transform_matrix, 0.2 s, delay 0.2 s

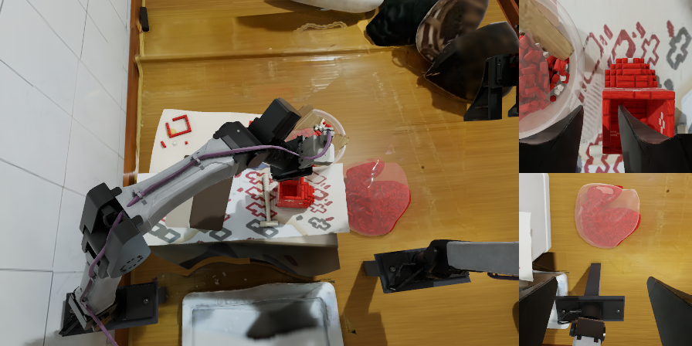R 270 -446 304, 45 0 -89, -1 -100 -1, 87. L 263 -97 104, -11 -70 -70, -99 17 -1, 34. Camera 46 25 741, 33 -4 -94, -12 -99 0
right matrix: 0.894 -0.006 0.448 0.270 -0.008 -1.000 0.002 -0.446 0.448 -0.006 -0.894 0.304; gripper: 0.087
left matrix: -0.120 -0.986 -0.114 0.263 -0.691 0.166 -0.703 -0.097 0.713 -0.006 -0.702 0.104; gripper: 0.034

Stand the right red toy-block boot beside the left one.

right matrix: 0.894 -0.007 0.448 0.270 -0.009 -1.000 0.003 -0.446 0.448 -0.006 -0.894 0.304
left matrix: -0.113 -0.986 -0.125 0.259 -0.707 0.168 -0.687 -0.092 0.698 0.010 -0.716 0.090
